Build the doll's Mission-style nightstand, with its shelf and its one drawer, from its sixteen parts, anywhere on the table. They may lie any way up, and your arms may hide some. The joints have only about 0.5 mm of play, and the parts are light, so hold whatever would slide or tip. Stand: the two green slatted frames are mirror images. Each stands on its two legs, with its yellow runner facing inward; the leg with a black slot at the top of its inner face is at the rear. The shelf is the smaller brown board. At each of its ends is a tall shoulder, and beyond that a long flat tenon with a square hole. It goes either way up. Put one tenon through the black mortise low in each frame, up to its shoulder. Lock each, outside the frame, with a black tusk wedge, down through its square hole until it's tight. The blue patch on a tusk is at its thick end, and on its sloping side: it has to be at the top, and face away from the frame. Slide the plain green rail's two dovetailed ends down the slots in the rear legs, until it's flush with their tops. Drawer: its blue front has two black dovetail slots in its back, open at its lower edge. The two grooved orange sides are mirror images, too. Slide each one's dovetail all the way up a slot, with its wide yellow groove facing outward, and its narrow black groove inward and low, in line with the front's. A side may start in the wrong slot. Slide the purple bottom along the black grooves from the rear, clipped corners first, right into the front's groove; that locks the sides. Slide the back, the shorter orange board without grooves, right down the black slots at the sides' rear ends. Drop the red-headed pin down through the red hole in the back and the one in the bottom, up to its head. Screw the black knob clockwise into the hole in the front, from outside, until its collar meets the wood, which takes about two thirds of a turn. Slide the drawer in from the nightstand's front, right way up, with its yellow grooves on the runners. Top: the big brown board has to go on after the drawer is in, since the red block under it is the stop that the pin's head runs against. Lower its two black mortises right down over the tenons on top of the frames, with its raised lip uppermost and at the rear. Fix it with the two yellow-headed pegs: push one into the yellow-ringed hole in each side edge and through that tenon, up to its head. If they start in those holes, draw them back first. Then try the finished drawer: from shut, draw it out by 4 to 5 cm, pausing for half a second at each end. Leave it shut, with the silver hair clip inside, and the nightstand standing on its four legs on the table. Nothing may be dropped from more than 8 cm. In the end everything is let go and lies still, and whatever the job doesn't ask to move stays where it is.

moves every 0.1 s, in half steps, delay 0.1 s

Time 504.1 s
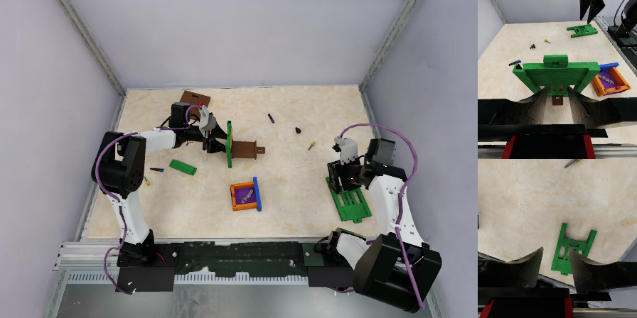C561 R583693332478584549594505533056 L491687371598518495495500400044

R558534460492518490500
R548532465494514491500
R542528473494510491500
R530518484496504492500
